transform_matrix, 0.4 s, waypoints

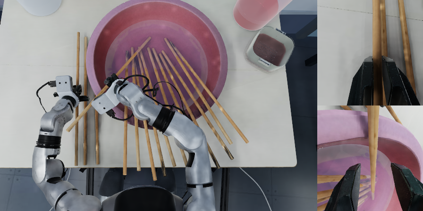R 371 109 160, 38 43 -82, 61 55 57, 36. L 402 249 41, 72 -5 -70, 5 -99 12, 10. Camera 155 4 859, 21 -7 -97, -1 -100 7
right matrix: -0.699 0.607 0.377 0.371 0.713 0.551 0.434 0.109 0.055 0.572 -0.818 0.160; gripper: 0.036
left matrix: 0.695 0.054 0.717 0.402 0.125 -0.991 -0.047 0.249 0.708 0.123 -0.695 0.041; gripper: 0.010

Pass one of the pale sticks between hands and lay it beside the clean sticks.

right matrix: -0.697 0.603 0.388 0.388 0.716 0.557 0.421 0.126 0.038 0.571 -0.820 0.124
left matrix: 0.696 0.052 0.716 0.401 0.123 -0.991 -0.047 0.249 0.707 0.121 -0.696 0.013; gripper: 0.000
